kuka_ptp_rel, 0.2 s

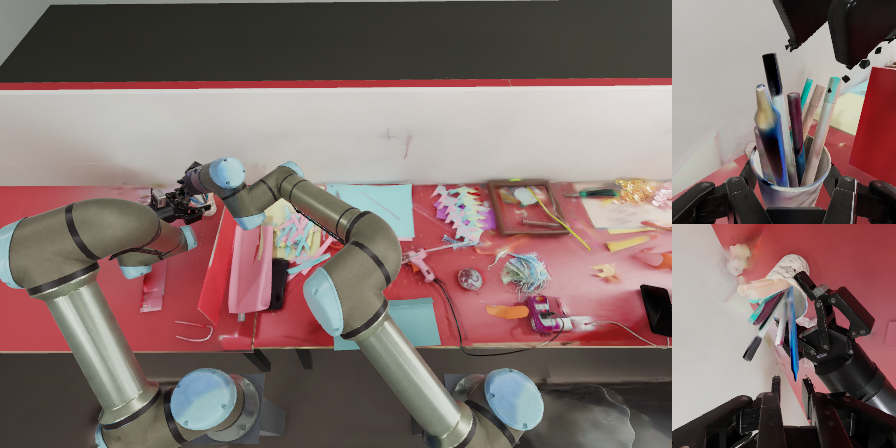R joints 133 -29 47 -158 -74 -32, 586 521 186, 34 71 -62, -94 22 -26, 24. L joints 115 -42 106 -191 -150 -129, 623 500 59, 62 -67 -40, -73 -68 0, 67. Camera -86 38 1041, 53 1 -85, 0 -100 -1

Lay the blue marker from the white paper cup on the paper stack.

R: GRIP(23.5)
L: PTP_REL {A1 0.05, A2 -0.05, A3 -0.10, A4 0.23, A5 -0.16, A6 0.32}
L: GRIP(27.1)
